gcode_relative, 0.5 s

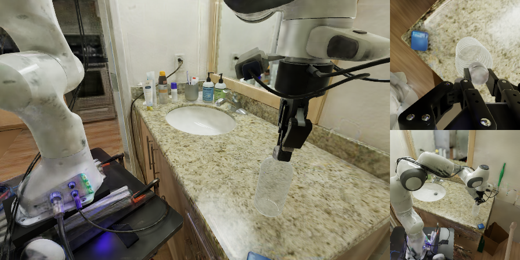R 248 -485 186, 2 0 -100, 89 45 1, 27. Camera -97 -567 382, 67 60 -45, 67 -74 1

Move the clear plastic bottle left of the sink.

G91 G1 X0.3 Y-0.1 Z-0.3 A0.0 B0.0 C0.0 S0.4
